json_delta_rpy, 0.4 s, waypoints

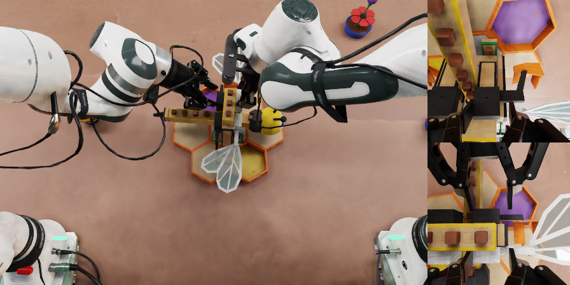R 377 -46 187, 2 27 -96, 100 -9 0, 52. L 383 31 176, -3 -71 -71, 100 -6 2, 51. Camera -89 19 1042, 36 1 -93, 0 -100 -2

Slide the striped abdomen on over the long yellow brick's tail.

{"right": {"position": {"x": -7.4, "y": -14.0, "z": 38.1}, "rotation": {"roll": -0.6, "pitch": 0.6, "yaw": 0.3}}, "left": {"position": {"x": -0.2, "y": 67.3, "z": 25.8}, "rotation": {"roll": 2.3, "pitch": -1.7, "yaw": -9.3}, "grip": 0.58}}
